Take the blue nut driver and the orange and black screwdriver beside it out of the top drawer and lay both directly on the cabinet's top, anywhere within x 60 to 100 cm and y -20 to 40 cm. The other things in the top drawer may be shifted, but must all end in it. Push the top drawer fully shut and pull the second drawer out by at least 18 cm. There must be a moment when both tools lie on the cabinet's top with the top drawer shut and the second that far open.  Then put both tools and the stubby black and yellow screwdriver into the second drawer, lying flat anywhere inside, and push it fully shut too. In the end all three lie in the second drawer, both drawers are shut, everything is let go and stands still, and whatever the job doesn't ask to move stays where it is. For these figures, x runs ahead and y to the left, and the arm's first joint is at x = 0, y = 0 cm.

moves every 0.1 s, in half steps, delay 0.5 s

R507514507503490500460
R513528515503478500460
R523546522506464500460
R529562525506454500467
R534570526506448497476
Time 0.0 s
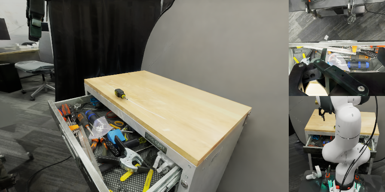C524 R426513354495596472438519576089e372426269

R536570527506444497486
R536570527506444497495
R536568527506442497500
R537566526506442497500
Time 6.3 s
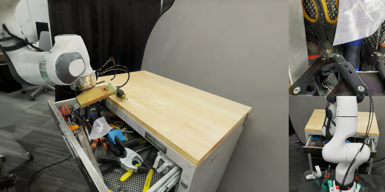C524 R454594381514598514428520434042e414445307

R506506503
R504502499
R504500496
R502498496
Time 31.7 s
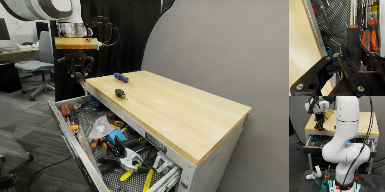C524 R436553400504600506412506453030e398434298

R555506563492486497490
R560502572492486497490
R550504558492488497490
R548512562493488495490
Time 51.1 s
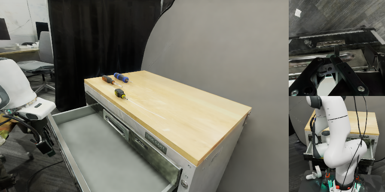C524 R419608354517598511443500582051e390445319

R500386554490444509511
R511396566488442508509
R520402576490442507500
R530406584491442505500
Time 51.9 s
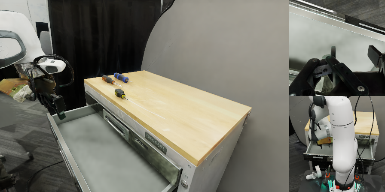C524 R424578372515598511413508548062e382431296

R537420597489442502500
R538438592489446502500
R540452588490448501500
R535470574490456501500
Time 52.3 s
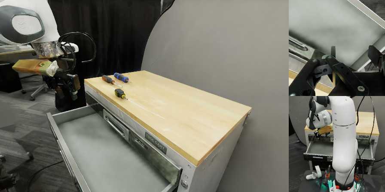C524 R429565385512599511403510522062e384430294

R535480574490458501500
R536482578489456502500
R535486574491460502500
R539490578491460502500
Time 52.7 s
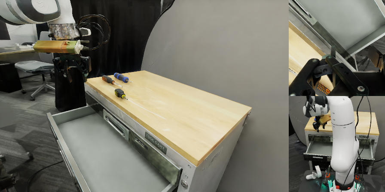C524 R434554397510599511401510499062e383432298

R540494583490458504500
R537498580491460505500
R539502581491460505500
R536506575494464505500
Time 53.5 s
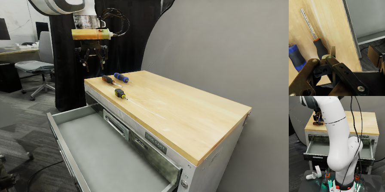C524 R448546419510599507409512460062e384442317

R505508536497482508500
R503508530498482510500
R501508528498484510500
R502508526498484510500
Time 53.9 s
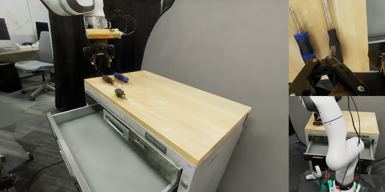C524 R453546427510599506415512449062e387449324

R500508524498484510500
R499508525498486510500
R496508520500488508500
R492510515501490510500
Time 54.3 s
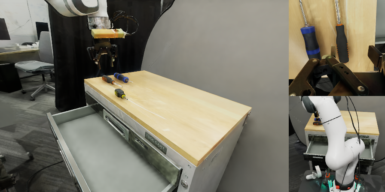C524 R456545430510599505418511444062e389453327

R490510509501492510500
R487510506499492511500
R488508505499492511500
R487508504501492510500
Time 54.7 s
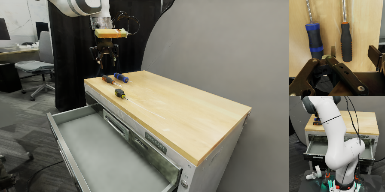C524 R457545433510599505420511441062e391455329

R491508505501494507500
R494506503500496506500
R496502501
hold
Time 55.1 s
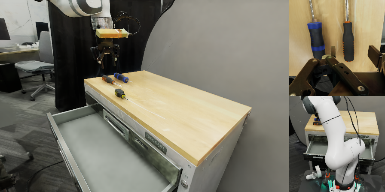C524 R457546433509599504421510440062e391456330

hold
hold
hold
hold
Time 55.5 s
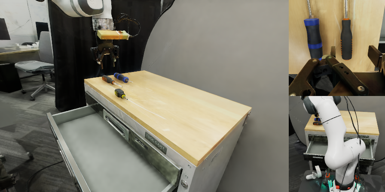C524 R456547434506600505422507438062e392457330

R503530500500496500500
R506560500499492499500
R507566502499492499500
R513582505503494497500
R512588508503496497500
R510568508
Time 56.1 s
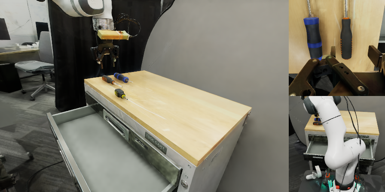C524 R456547434505600505422507437062e393458331

R507552505
R505536506506500497500
R505522506506500497500
R504516504506500497500
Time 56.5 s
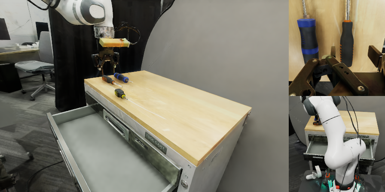C524 R456558434505600503425505434062e394461333

R503510503
R503506503
R501504501504500499460
R503502500504500499460
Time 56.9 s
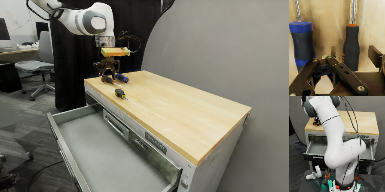C524 R457565434505600503425505434062e395464335

R503502500504500499460
R503502500504500499460
R500502500504500499461
R500504497501500499470
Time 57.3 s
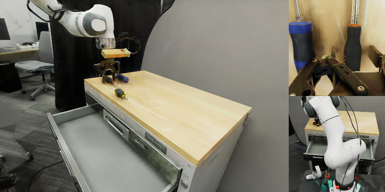C524 R457566434505600503425506434061e395465335

R497504494501500499470
R497504494500500500470
R497504494
R497504494
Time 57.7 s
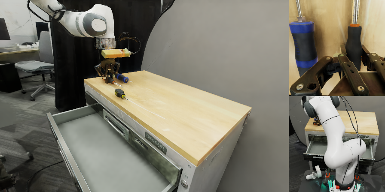C524 R458566435505600504425507434030e395465335

R497504494
R497504494
R496474493
R493442493
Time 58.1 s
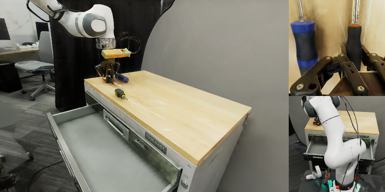C524 R458566435506600505425508435030e395464335

R492420491
R491400490
R492416485
R494440484
R496466484494500497490
R498480486493500498490
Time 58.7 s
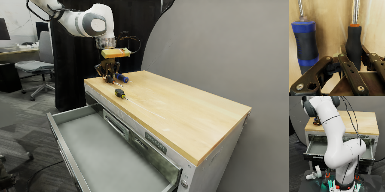C524 R458563436505600507425508435030e395463334

R499484487492500497490
R501482489493500495490
R499480493
R500482497
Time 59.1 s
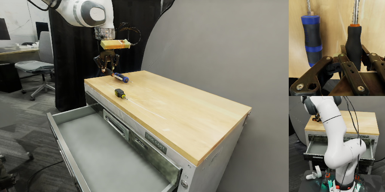C524 R457555436504600508425508434030e395459332

R500488497
R503494500
R504500502
R504502502
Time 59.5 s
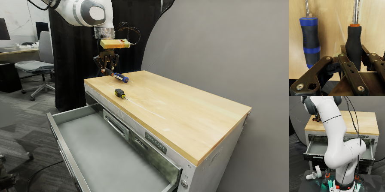C524 R457554434505600506426508433030e394459331

R503504503
R503504503
R503504503
R503504503
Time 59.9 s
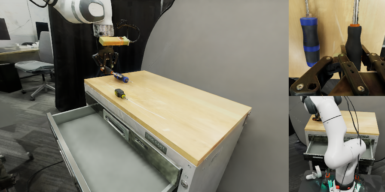C524 R456552434506600505425507434030e394458331

R503504503
R503504503
R503504503
R503502503
R501502504
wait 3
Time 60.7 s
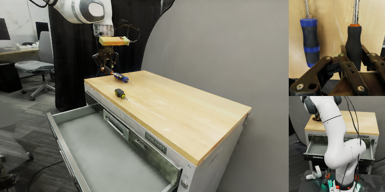C524 R456553434506600505425507434030e394458331

hold
hold
R480498478
R458498457
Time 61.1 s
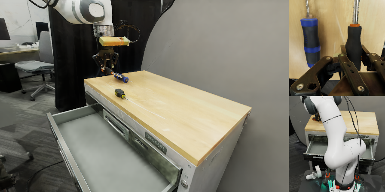C524 R457553434506600505425508434030e394458331

R451498450
R435494435
R427490423
R421488413
R431488422506502503490
R429490419506502503490
R426494416506500503490
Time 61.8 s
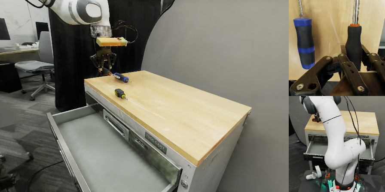C524 R452554431507600503425507434030e391455329

R421496410
R431494425
R433506426506500503490
R433520426506500503490
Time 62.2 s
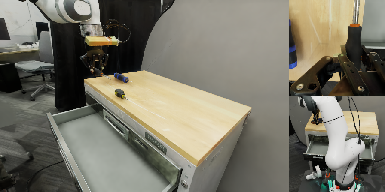C524 R444553423507600503425507435030e387447322

R431534422506500503490
R442528436506500503490
R452540447507500502490
R458552457507500502490
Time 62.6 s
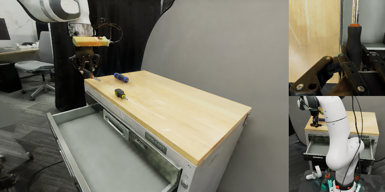C524 R435554414507600503424507435030e385441314

R462568459507500502490
R468556467
R476564476
R481574485506500503490
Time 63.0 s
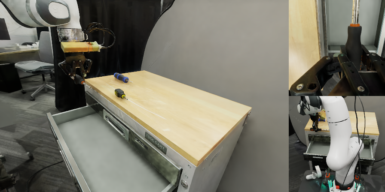C524 R429560406506600502424506435030e384438310

R484588488506502503490
R488574490506502503490
R492578491
R492580494506498503490
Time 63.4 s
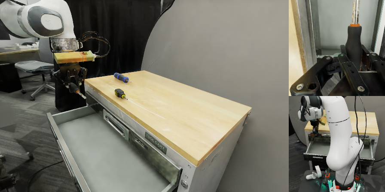C524 R425570401507600503424507435030e384438311

R493588495506498503490
R495572494506498503490
R497576497506496503490
R499578501506496503490
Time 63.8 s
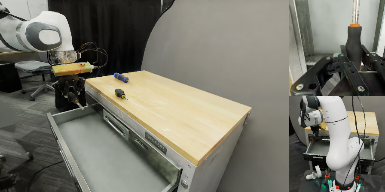C524 R424580399507600502423507436030e383441315

R500582506506496503490
R501570507506496503490
R502564509506496503490
R502554511506498503490
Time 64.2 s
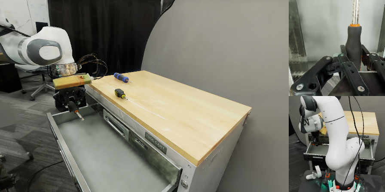C524 R423594398507600502423507437030e384447323

R502546511506498503490
R502540511506498503490
R501532510506496503490
R500522508506496503490
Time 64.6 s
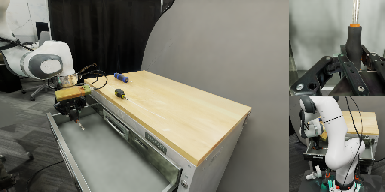C524 R423605397507600502423507437030e386453328

R501518507506496503490
R500516506506498503490
R500516506506498503490
R498514504506498503490
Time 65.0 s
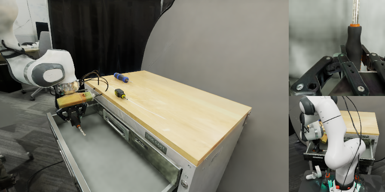C524 R423612398507600502423507437030e387458332

R498514504506498503490
R498512504506498503490
R498508504506498503490
R498504504506496503490
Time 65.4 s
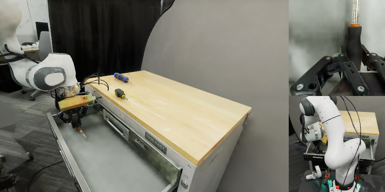C524 R423614398507600502423507437030e388460334

R498500504506496503516
R498498504506498503516
R497498503506498503516
R497498503506498503509
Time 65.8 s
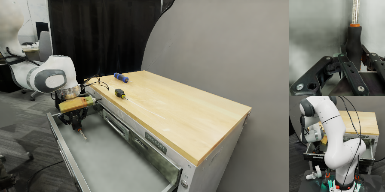C524 R424617398507600502423507437030e388462335

hold
R499500496
R497500494
R496500493
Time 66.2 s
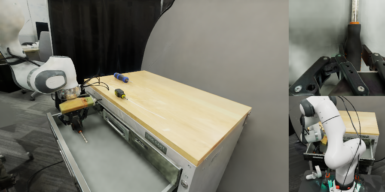C524 R424617399507600503423507437046e389462335

R496498493
R496498496
R497496497
R499496499
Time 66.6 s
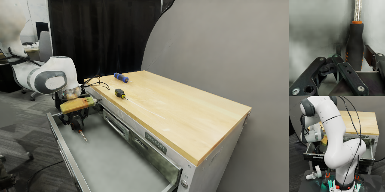C524 R424617399506600505423508436046e390462335

R500494500
R500494500
R500496500
R499496499
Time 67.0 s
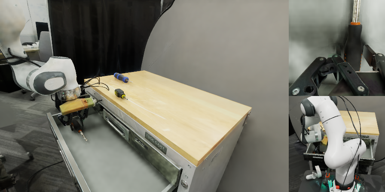C524 R423617399506600505424508436046e390462335

hold
hold
hold
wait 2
R499468499
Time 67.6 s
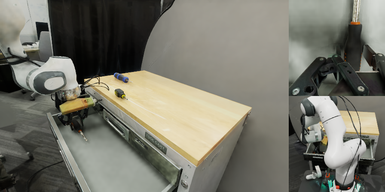C524 R423617399506600505424508436046e390462335

R497436497
R496392496
R493362490
R494344487
R495340483
R499340484496504501516
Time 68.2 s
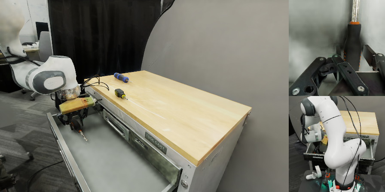C524 R423614399506600506424508436046e389459332

R505344485496504498516
R509346489496504498513
R512348492496504498500
R525356504496506498500
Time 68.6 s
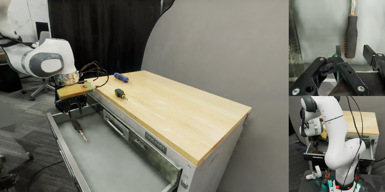C524 R423594401505600507424509435046e387448323

R540360520497506497500
R559390538496506496500
R574420552495506494500
R582446558495506494500
